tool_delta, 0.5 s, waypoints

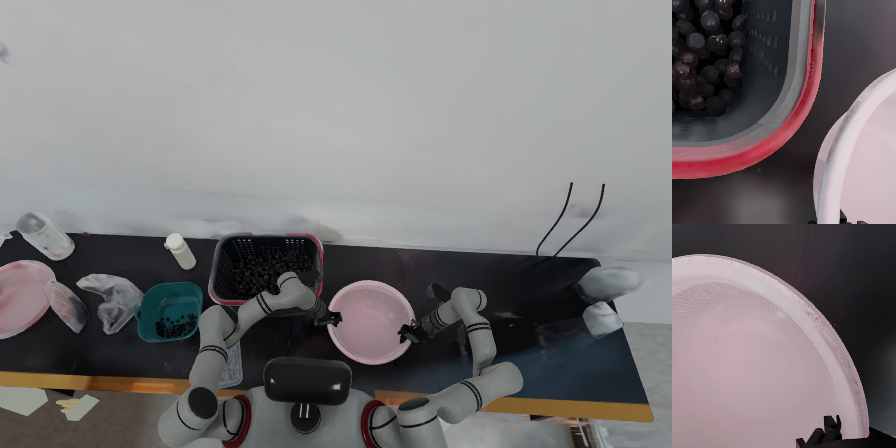R 252 1299 387, -41 91 -7, 83 34 -44, 5. L 21 1293 440, 36 93 0, 93 -36 8, 5. Camera 1434, 2 84 54, 100 -2 0

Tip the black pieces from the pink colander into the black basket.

R504511520501500501495 L496491526501500501495
